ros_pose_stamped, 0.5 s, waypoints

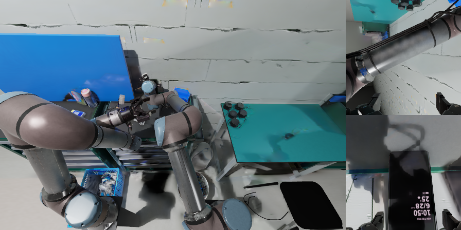R 892 142 115, 80 4 -60, -4 100 0, 88. L 454 71 355, 44 -89 12, 90 45 0, 87. Camera -53 -34 904, 62 0 -78, 3 -100 2
right_pose: {position: {x: 0.8923, y: 0.1419, z: 0.1155}, orientation: {x: -0.018, y: 0.893, z: 0.012, w: 0.449}}
right_gripper: {position: 0.0876}
left_pose: {position: {x: 0.4544, y: 0.0706, z: 0.3546}, orientation: {x: 0.351, y: 0.565, z: -0.393, w: 0.635}}
left_gripper: {position: 0.0871}

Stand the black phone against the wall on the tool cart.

right_pose: {position: {x: 0.8318, y: 0.1412, z: 0.1667}, orientation: {x: -0.020, y: 0.892, z: 0.011, w: 0.452}}
left_pose: {position: {x: 0.4543, y: 0.0706, z: 0.3543}, orientation: {x: 0.350, y: 0.566, z: -0.394, w: 0.634}}
left_gripper: {position: 0.0876}
